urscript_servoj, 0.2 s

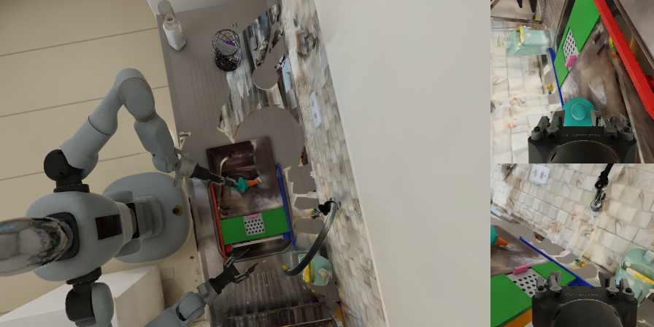R joints -79 31 20 116 29 -4 -1, 532 -231 110, 89 42 -15, 45 -81 37, 63. L joints 134 58 -49 -124 -36 30 -47, 509 61 59, 77 -48 -41, -33 26 -91, 44. Camera 537 16 1456, 3 9 -100, 98 -19 1
servoj([-1.3786, 0.5449, 0.3445, 2.0326, 0.5031, -0.0636, -0.0136]) # right
rq_move(97) # right
servoj([2.3358, 1.0173, -0.8483, -2.1658, -0.6352, 0.5161, -0.8184]) # left
rq_move(145) # left

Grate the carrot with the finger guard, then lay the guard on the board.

rq_move(95) # right
servoj([2.2496, 0.9992, -0.7639, -2.2615, -0.6294, 0.5093, -0.8515]) # left
